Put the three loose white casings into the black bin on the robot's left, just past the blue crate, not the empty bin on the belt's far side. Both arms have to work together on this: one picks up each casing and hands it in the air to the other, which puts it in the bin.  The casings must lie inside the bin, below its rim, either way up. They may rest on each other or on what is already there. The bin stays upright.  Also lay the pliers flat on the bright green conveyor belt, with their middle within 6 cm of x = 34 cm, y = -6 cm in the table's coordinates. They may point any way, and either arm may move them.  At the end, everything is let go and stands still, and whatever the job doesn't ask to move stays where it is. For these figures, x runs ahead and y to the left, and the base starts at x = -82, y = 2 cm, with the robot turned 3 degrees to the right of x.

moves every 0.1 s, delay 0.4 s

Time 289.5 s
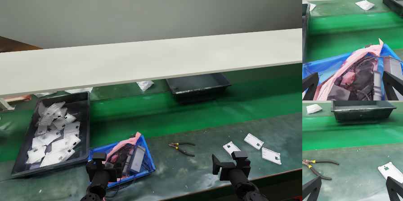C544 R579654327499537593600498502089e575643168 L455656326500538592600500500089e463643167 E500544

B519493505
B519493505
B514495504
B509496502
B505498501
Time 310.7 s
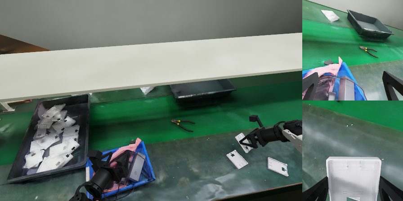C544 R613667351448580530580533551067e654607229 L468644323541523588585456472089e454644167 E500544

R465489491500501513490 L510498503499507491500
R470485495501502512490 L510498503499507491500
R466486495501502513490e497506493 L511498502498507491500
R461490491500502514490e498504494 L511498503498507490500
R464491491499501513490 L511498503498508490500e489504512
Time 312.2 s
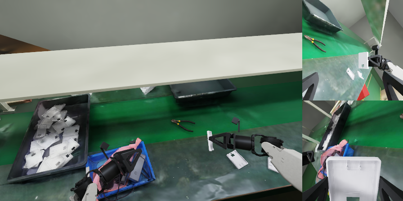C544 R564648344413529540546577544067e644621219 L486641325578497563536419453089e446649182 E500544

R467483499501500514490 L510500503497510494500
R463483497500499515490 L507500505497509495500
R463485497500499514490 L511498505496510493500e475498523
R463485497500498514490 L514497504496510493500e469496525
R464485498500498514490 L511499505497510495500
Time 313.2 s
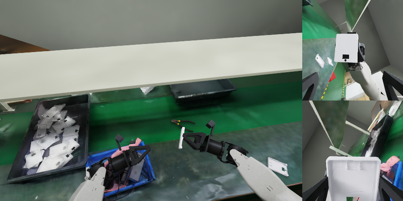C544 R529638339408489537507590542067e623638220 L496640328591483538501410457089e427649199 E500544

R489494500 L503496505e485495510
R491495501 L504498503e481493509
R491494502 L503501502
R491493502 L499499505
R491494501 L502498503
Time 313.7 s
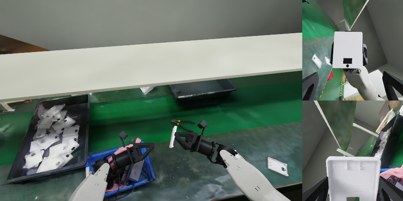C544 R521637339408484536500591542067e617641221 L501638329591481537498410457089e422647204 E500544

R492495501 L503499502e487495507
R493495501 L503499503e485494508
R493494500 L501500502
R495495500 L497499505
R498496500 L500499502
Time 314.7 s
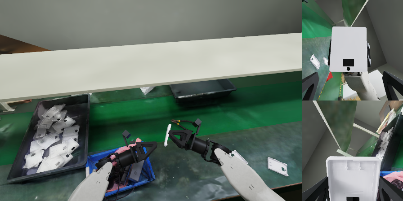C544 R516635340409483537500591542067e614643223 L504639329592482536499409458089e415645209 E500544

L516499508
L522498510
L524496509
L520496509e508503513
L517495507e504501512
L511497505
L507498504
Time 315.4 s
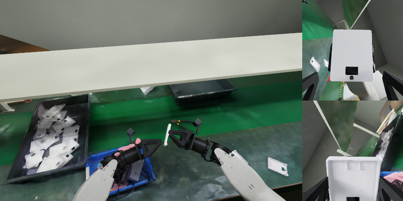C544 R516634340408483537500591542067e614643223 L511639333592482536499409458089e419646212 E500544

L504499502500500499460
L501499501500500499460
L500500500500500500460
L500501500500500500460
L500501500500500500460
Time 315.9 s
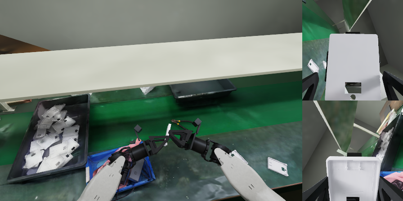C544 R516634340408483537500591542067e614643223 L516637335591482536499410457075e422647216 E500544

L500501500500500500460
R500500500500500501524
R500499500500500501524
R500500500500500501522
R500502500500500500505
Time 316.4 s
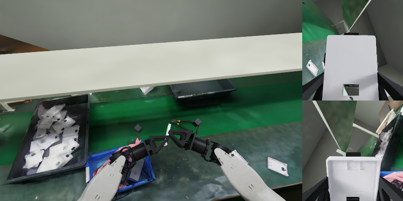C544 R516634341408484537501591542067e614643223 L516637335591481536499410457067e422648216 E500544

R500501500
hold
hold
R506502499 L493501498
R512503497 L485502496
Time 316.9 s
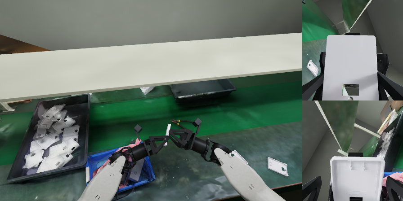C544 R516634340409482536500591542088e614642223 L516638335591482536499410457067e421647216 E500544

R517506495 L475505495
R522508495 L468506496
R524512494499501495500 L465508498499498503490e472488491
R526513495498502492500 L464509499498497505490e471486491
R528512495499502489500 L462508500499495508490
R528511494499501487500 L461506502500493510490
R528512495499501486500 L464506501500493511490
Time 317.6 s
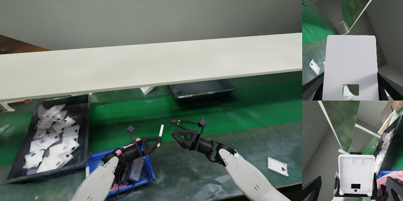C544 R523635339409483537501590543088e619640221 L506638335591482537499410457067e415644214 E500544

R528513496499501486500 L465507501499494510490
R527514496499501486500 L464507503499494510490
R527513495499500486500 L463507504499494511490
R527513496499500486500 L464506504499494511490
R528513497499500486500 L464506504499494511490
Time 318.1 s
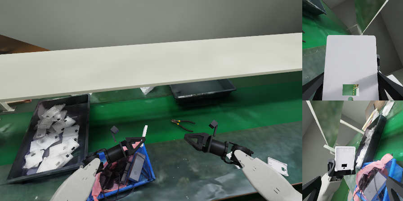C544 R537640339408503540521588542088e630633218 L488641337588497547519411458067e403638209 E500544

R528513497499500486500e526475501 L465506505499494511490
R527513497498500486500e526473503 L465507505499495511490
R528513498498499485500 L465506506499495511490
R528511499499499486500 L464507507499495512490
R527510500499499486500 L464507507499495512490
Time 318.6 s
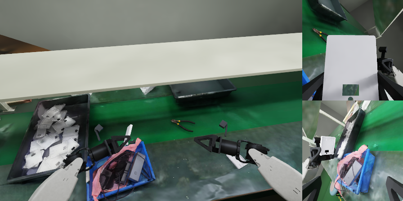C544 R550646338412525541542582540088e641624217 L470644340582513556539416463067e394632206 E500544

R526511499499499486500 L465507506499495512490
R527511500499499486500e520473508 L464507507498495512490
R527510501499499486500e520471509 L464508507498495512490
R529509502499498485500 L465507508498496512490
R530508504499498486500 L464509508498496512490
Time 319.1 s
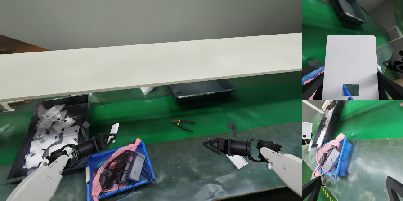C544 R563654337421547539560570538088e650613218 L453646344572529563558425468067e387626205 E500544

R528510503499498486500 L464508508497496512490
R527514500498499486500e512479509 L463507509497496512490
R527513500498498486500e511478510 L464507510498496512490
R530508504498498486500 L464507510498496512490
R532506508499499486500 L464506511498496512490
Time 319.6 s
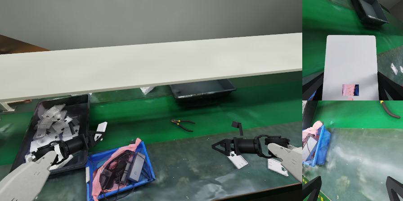C544 R576659337433565536574554539088e657603221 L436650349559545567575438476067e381620206 E500544

R527510504498498487500 L464505512498496512490
R526514500497497487500e506485511 L464506512497496512490e487484513
R527513502497498487500e506484513 L465506512497497512490e486483514
R530509506498498486500 L464507512497497512490
R533505510499498485500 L463506514497497512490
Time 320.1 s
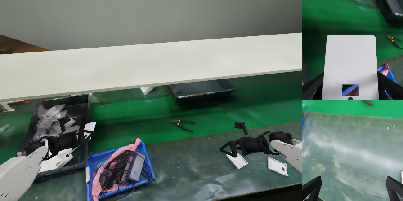C544 R589666338450581531584537539088e661596225 L419654354543558569587454484067e376615209 E500544

R528508507498497487500 L465508514497497512490
R524514501496497487500e501492513 L467510513496497512490
R524515502496497487500e501491515 L466509514496497512490e493488518
R526512505496497487500 L467508515497497511490e494488519
R530510510497497487500 L465508516497497512490
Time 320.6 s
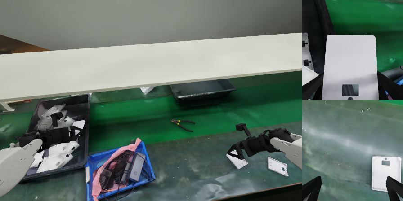C544 R602672338469592525589518542088e662592230 L402659359526569568596472491067e372609216 E500544

R532510511498498487500 L464508517497496512490
R524506509499498490500e502484519 L480504511498498507490
R517510507499499493500e500490515 L488508509498499504490
R512510508500499495500e498495512 L487511509498499504490e499496514
R508508509 L485513509498499504490e500495515
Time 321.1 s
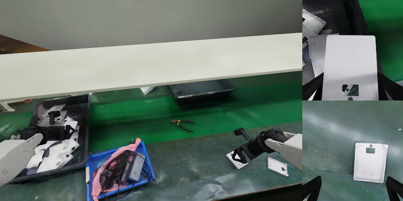C544 R611681337484597517589507545088e662589236 L385665366507577564600493497067e371606224 E500544

R501503508 L488502508
R498505502 L488498509
R499507500 L492503508
R499507499e500495507 L494508506
R499507499e500493507 L498509504
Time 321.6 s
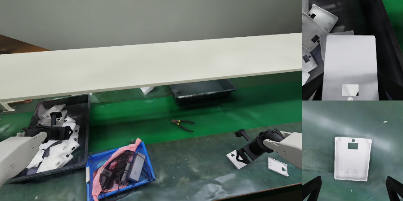C544 R617686339491598516589500546088e662587241 L380672369502580560600499498067e372606229 E500544

R500502502 L499508503e499497506
R502497509 L497505504500499501490e498495506
R501500506 L495503504
R500504501 L493500506
R499504499e500496505 L496500504
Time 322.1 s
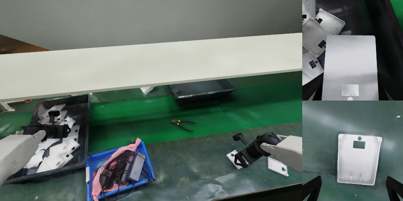C544 R615690337491599514588502547088e661586243 L378675371502579561600499498067e372607232 E500544

R499503499e500495504
R500497503
R500494507
R501497503
hold
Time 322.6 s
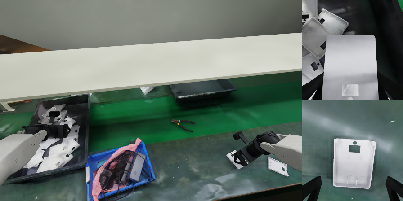C544 R615692337491599513588502547088e661586244 L376676373500579561600500500067e372606234 E500544

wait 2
R498506505500503500500 L500508502
R495512510500505499500 L500516503
R494515509499504500500 L500520504
R489515505499502501500 L501517505500501499490
R493513502499502501500 L500511506
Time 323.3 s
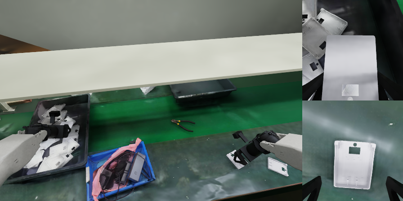C544 R617690340492598516589500545088e661586245 L376676373500579562600500499067e373607234 E500544

R498509500e498497509 L498504504
R499507499e499493509 L499503503
R501504502 L499505502
R501498511 L499507502
R500500507 L501507501
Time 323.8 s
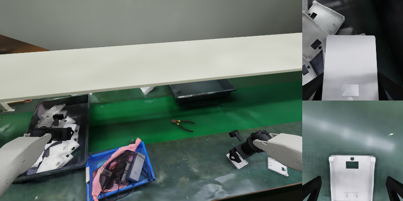C544 R613697343492598516591501541088e658589249 L377684374501579561600499499067e376610237 E500544

R498505501 L500506501
R498507499e499496507 L499505501
R499505499500500499460e499494508 L499503501500500500524
R500498503500501499460 L500501501500500500524
R500500500500500500460 L500500500500500500522 B500500500
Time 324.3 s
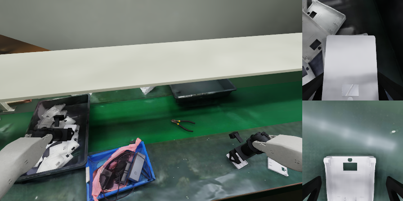C544 R614699343492598516592501540088e657588251 L376687375501579561600499499067e377611238 E500544

R500500500500500500460 L500500500
R500500500500500500460
R500500501500500500460
hold
hold
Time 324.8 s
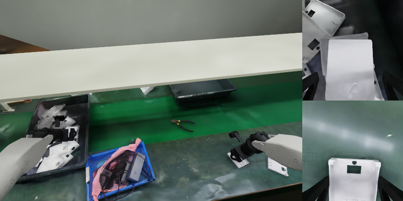C544 R614699344493598517591500540067e657588251 L376688375502579561600499499089e378611238 E500544

hold
hold
R500489499 L501493498
R500478500 L502485496
R498474499 L506476492
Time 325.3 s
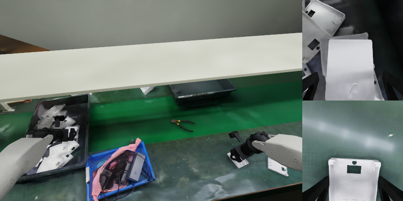C544 R615699344493598517592500540067e658587251 L376688375502579561600499499089e377611238 E500544

R500473503502501501490 L504473489
R494475502503502504490 L510473486501501496500
R487476498503502508490e509484494 L515474485502502493500
R484477498504502510490e509483493 L518476482502503491500
R484474502505502511490 L521478482503503490500
R482473504505502512490 L523480483503503490500
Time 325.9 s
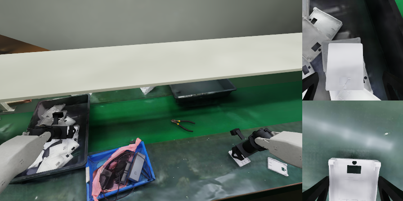C544 R613689344490598517592502539067e660584249 L380676373503578563600497498089e373607233 E500544

R480477501504502512490 L525483482503503490500
R478481498504502512490 L527485482503503489500
R477482497504502512490 L528486482502503489500
R477483496503502512490 L528488482502504489500
R477485495502502512490 L530488483502504488500
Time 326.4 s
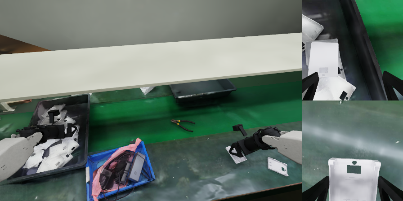C544 R604679343473593524591517537067e663578245 L391664366520571567598479493089e367601225 E500544

R477486495502502512490 L530490483502503489500
R476485496503502512490 L531490483502504489500
R475485496503501513490 L532491483502504489500
R475486495502501513490 L531492484502504489500e504508486
R476487496502501512490 L532492484502504488500e506512486
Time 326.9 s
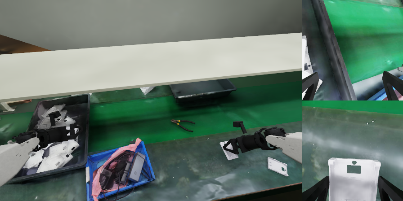C544 R592670343455583531587534535067e665577242 L406656359537562569591460486089e365598218 E500544

R475487496502501512490 L534494484501504487500
R474487496502501513490 L536497482500504488500
R473487496502501513490 L534495484501504489500
R474488496502501513490 L535493485502504488500
R472487496502501513490 L533493487502504488500
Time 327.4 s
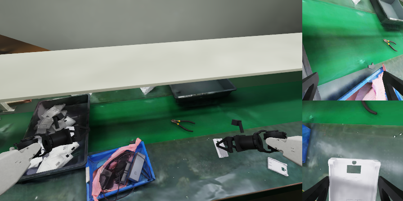C544 R579662343438570536579551535067e665577240 L422650353554549568580444478089e366600213 E500544

R472488496501500513490 L534494486501504488500
R471488496501500513460 L534494487501505488500e514520492
R472489497501500513469 L535495486501505488500e515522492
R471488496501500513485e494516501 L535497486500505488500
R500500500500500500500 L500500500500500500500
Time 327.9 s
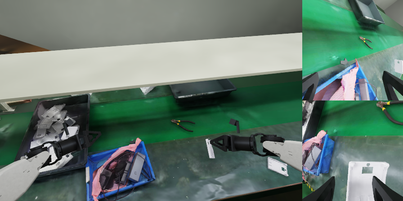C544 R567655341425553540566566536031e665579240 L438646346567535565565430471089e369605209 E500544

R500500500500500500500 L500500500500500500500
R500501498 L499497501
R499498501 L505498498
R499498500 L503501498
hold
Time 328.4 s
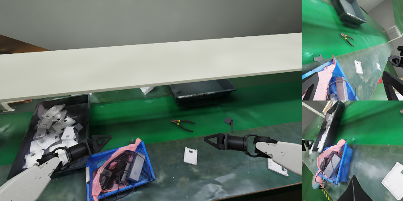C544 R560652341420544540558573537000e663582241 L447646342573527562556424468089e374611207 E500544

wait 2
R498505501498501497540
R495512502495503494540
R492516501492504490540
R489515500491504488540
R488513500490504488540
